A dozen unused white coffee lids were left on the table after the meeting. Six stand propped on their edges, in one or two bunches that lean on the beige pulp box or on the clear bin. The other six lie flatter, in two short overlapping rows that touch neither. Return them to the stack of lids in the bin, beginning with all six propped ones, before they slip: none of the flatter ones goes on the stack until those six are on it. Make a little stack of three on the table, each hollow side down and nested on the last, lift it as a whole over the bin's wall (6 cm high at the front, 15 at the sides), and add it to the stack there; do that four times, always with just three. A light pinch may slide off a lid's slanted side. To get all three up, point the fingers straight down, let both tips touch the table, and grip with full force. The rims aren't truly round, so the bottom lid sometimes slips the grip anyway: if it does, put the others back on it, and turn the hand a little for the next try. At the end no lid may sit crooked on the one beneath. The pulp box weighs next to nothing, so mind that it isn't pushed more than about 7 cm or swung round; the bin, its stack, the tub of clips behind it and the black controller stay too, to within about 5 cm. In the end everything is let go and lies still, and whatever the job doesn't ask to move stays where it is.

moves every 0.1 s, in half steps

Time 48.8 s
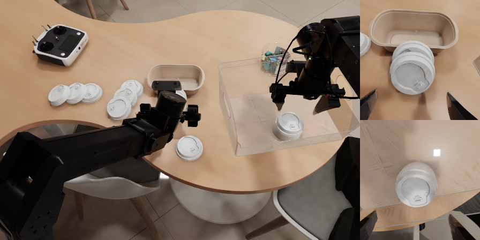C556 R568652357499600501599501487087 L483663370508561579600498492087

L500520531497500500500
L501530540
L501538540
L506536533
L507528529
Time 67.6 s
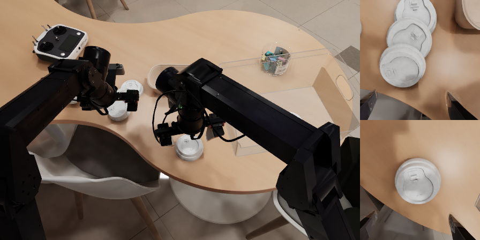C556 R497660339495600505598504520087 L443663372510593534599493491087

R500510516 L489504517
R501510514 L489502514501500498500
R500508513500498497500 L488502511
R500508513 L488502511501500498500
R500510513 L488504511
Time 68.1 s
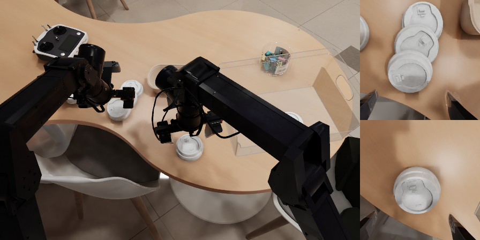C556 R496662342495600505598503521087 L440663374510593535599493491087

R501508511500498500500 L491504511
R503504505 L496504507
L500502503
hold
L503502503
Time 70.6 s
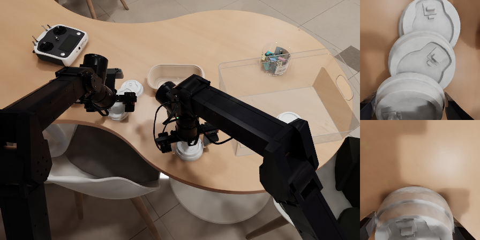C556 R496677343498600501597501522087 L439676381513593535599489490081

R503512503 L503502497498500499487
R502512504498500499479 L499488494498500499487
R503512503498500499479 L499476492
R500512500498500499485 L499458489
R500510500498500499485 L499440489
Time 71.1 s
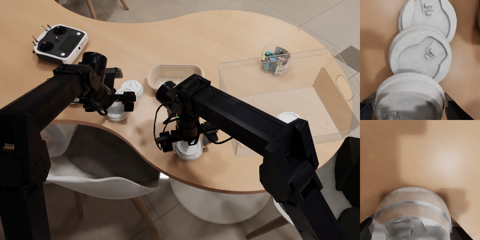C556 R496677344499600502598501522082 L439673379514593533599489490080

R500510500498500499485 L502440491
R500510500 L505450491
R500494500 L502472494
R500480500 L500486497
R501466498502500501490 L498492499
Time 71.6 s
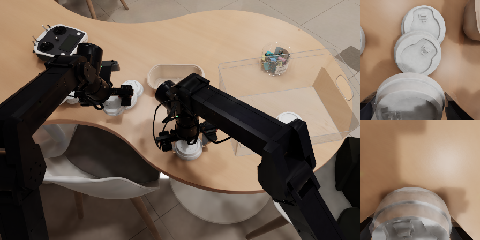C556 R496677344499600501598500522082 L439666378514593533599489490080

R504456495 L500492500
R503450497503500503490 L500492500
R500458497 L500492500
R500464497 L499492502
R501466496503500503490 L499496502
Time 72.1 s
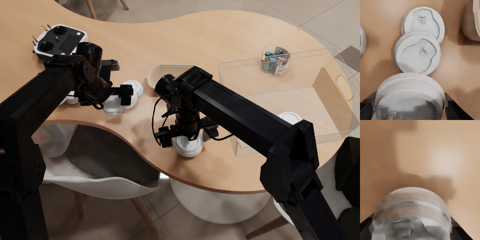C556 R496672344498600502598501522082 L439665378514593534599489490080

R501466496
R500468497
R500468497503500503490
R501468496
R501470496
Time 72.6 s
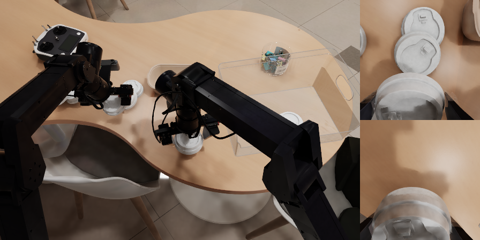C556 R496668344497600504598502522082 L439665378514593534599489490080

R501474496
R501478496
R501482496
R500482497
R500482497
R501484496
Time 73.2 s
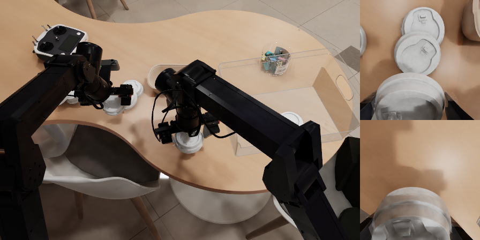C556 R496666344497600504598502522082 L439665378514593534599489490080

R501488496
R500492497
hold
hold
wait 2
R502484488500502503490 L516500490497500503490
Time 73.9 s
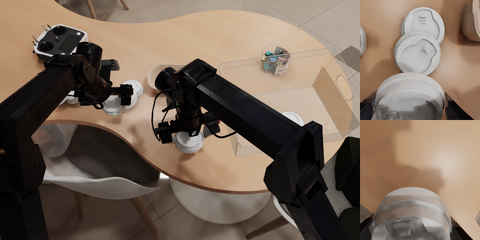C556 R496665344497600504597502522082 L439665378514593534599489490080

R505470475502504504490 L532502480495502503490
R508454465503506505490 L552504468492502504490
R509450461505506504490 L556510460487502503490
R516450461503508503490 L555512457486500504490
R522450464502508501490 L554512456486500504490
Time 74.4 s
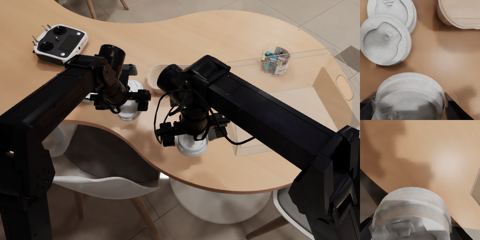C556 R499652335493600507598505519082 L453665371512595528599491488080

R532452467500510500490 L553512458485500506490
R538454469500510500490 L554510459485500506490
R547460477500510500490 L554512459485500506490
R555462486500510500490 L554520456482502506490
R562470497500508500490 L553520458482502506490
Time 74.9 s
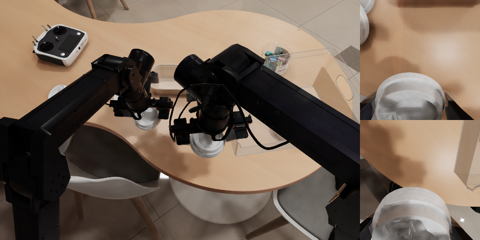C556 R509640328492599509599507512082 L467665363510598519599493486080

R567476503500508497490 L553518458484500507490
R569484510500508497490 L553516458482500509490
R568490514500506497490 L551516457482500509490
R568496522500506497490 L550518455482500509490
R568500524497506497490 L550516455484500507490
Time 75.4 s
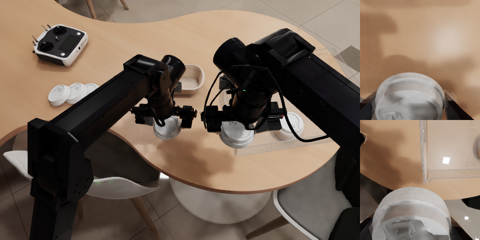C556 R525636332494599510600506504082 L482666354506599509599495484080

R567506526497504497490 L551516457484502507490
R565508528497504497490 L551516457485502509490
R563510531497504497490 L544516459486500507490
R563512531497504497490 L537516461486500507490
R563516533 L517512476491498505490
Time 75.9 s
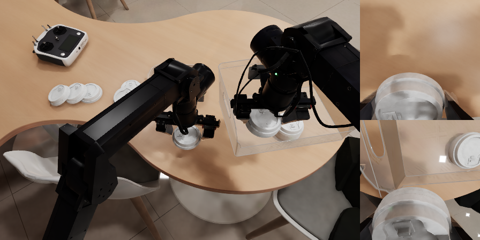C556 R541636339496599509600504499082 L495667347503600503598497482080

R561522537497502497490 L501512486492498504490
R556526538497504497490 L494510492495498503490
R555526540497504497490 L493512496495498503490
R555530540497502497490 L494512495495500503490
R555532540494502498490 L492512494495500503490
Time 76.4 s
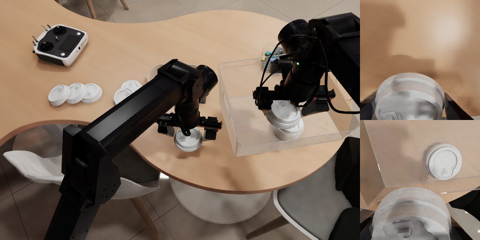C556 R555641347498600507600502495082 L495668346502600501598498483080

R552538540494502498490 L494508495
R549540535493502499490 L498506496
R531530523 L500504497
R522530521
R519530521497500500490
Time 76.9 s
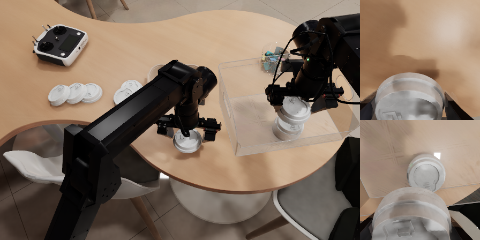C556 R564647353499600504600502494082 L495669345502600500599498483080

R521534522
R520530516
R513526513497500500490
R508526509
R506526508
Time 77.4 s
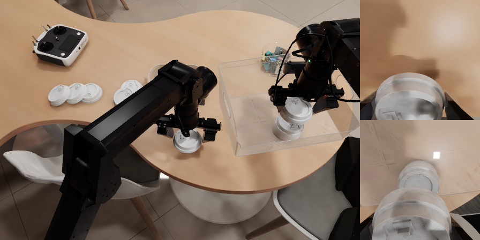C556 R567651356499600503600501493082 L495669345502600500599498483080

R506524508497502500490
R505524507
R506526505
R506522505
R505516504
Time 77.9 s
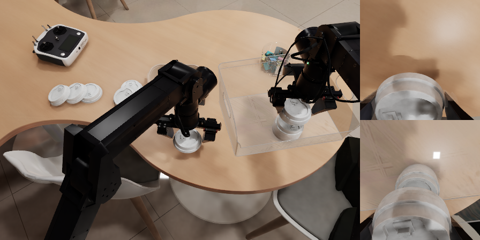C556 R568654357499600503600501492082 L495669345502600500599498483080

R503512503
R503512500
R503512500
R502510501
R502508501
R500504500
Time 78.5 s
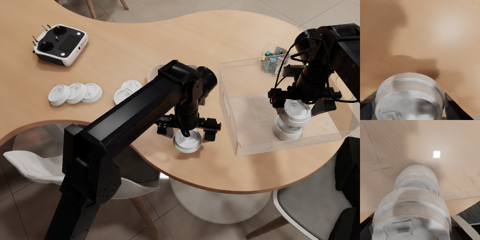C556 R568656357499600501600501492082 L495669345502600500599498483080

hold
hold
R500518500 L502514501503500500490
R501536498 L500530503506500499490
R500542500 L502534504507498498490
R502540504 L504526511508498496490
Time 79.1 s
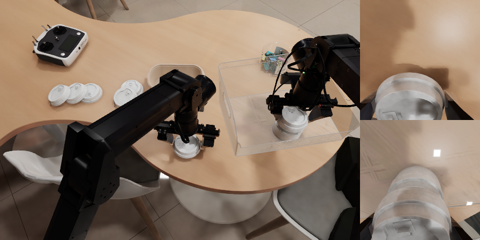C556 R568663356499600500600501492082 L494676345501600500599499483080

R501532506 L504520511507500498490
R499526504 L502518507
R500514503 L501510506
R502504501 L501502506
R500500500498500499514 L501502506503500500514
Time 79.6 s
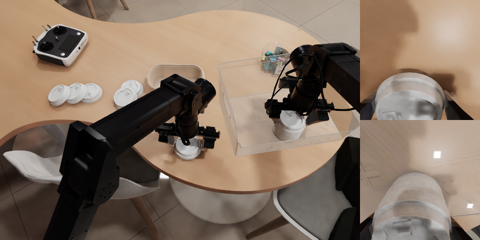C556 R568667357499600501600501492082 L494678345502600501599498483081

R500500500498500499507 L499502504503498500509
R501500498498500499505 L499502504503498500506
L500502503
R501480498 L499482502
R501462498 L497460500
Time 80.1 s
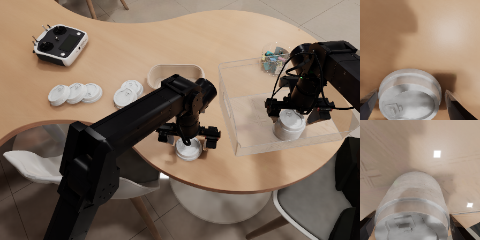C556 R568665357499600501600501492087 L495677345502600502599498483087

R501440498503500500500 L484450510503500500500
R501428496504500498500 L471452520506500499500
R501432496 L469460522506498499500
R502440494506500499500 L462466531510500498500
R502448494506500499500 L452470536513500497500
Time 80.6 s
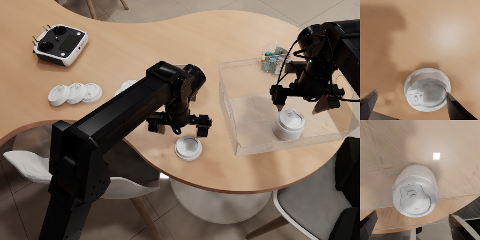C556 R568652357499600504600501492087 L488669350503600506599498485087

R503464497 L447474542514500496500
R501482498 L444476550515500497500
R501494498 L445480548515500497500
R501496498 L446480547515500497500
R500496500 L446480547515500497500
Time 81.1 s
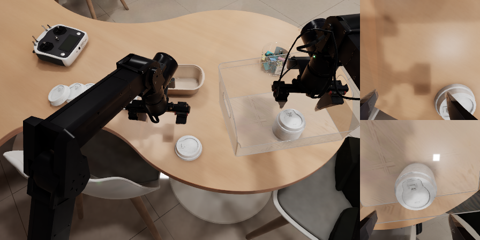C556 R569648357499600505600502492087 L474667361505599516599497487087

L445480548517500495500
L445482548517500495500
L448482548517500495500
L449484546517502495500
L449484546517502495500
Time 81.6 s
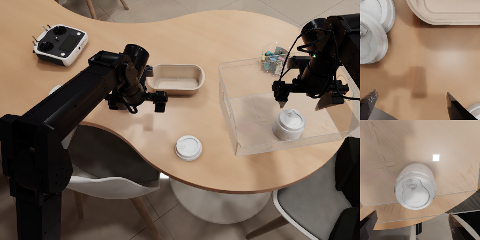C556 R569648357499600506600501492087 L460665372507596527599496488087

L448484548515502494500
L450484545515502494500
L472486528511502496500
L478490526510502498500
L478490526508502496500
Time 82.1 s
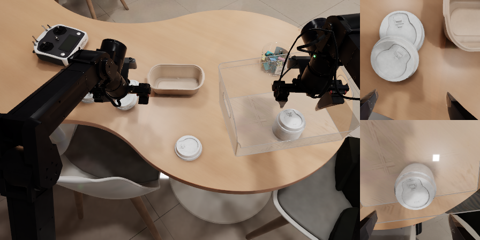C556 R569648357499600506600501492087 L450664380508594534599495489087

L478490526508502496500
L477492522507500498500
L485494519507502498500
L490494518505502497500
L492496516505502497500
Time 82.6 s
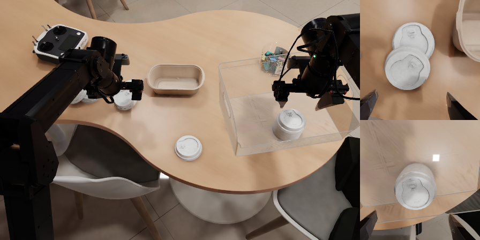C556 R569648357499600506600501492087 L444664383509592537599495489087

L491496514
L493494515
L493496515
L495496512504502498500
L501494506
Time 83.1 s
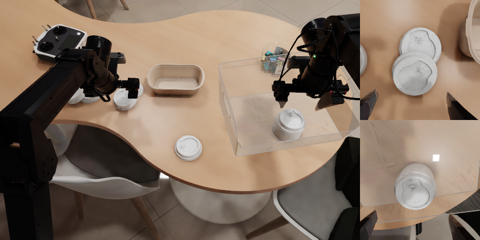C556 R569648357499600506600501492087 L442665386509592538599495489087

L505494504
L505494504
L505492504
L505492504
L505492504
L503494503
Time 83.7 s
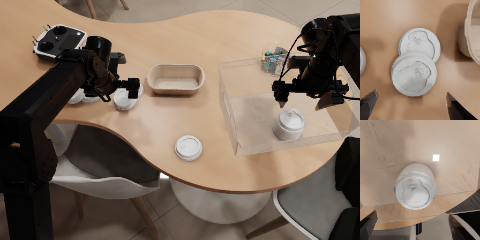C556 R569648357499600506600501492087 L442665386510592539599494489087

L502494501
L502496501
hold
L502496501
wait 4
L501518508
L503536518498500499500
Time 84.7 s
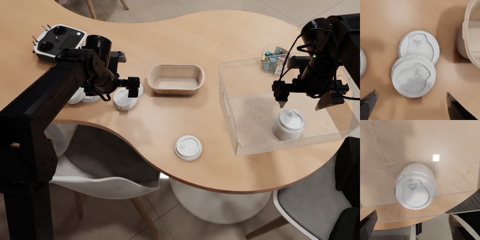C556 R569648357499600506600501492087 L442665387510591540599494488087

L505552525
L506562521
L505552517
L505542517
L502528510
